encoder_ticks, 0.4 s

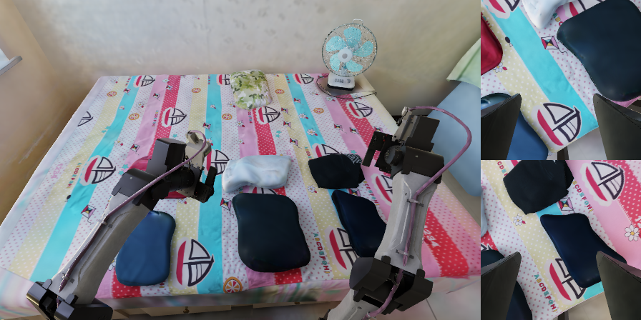R joints -30 102 124 -60 0 0, 392 -499 356, 69 -39 -61, -49 -87 -1, 86. L joints -28 98 111 -54 5 3, 385 58 312, 62 -44 -65, -56 -83 2, 83. Camera -58 -37 894, 68 -4 -73, -7 -100 -1
1711,3206,3461,1367,2045,2052,86,1729,3164,3312,1434,2109,2082,83

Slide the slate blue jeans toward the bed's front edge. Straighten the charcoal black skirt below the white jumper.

1711,3206,3461,1367,2045,2052,87,1780,3121,3366,1383,2052,2046,85
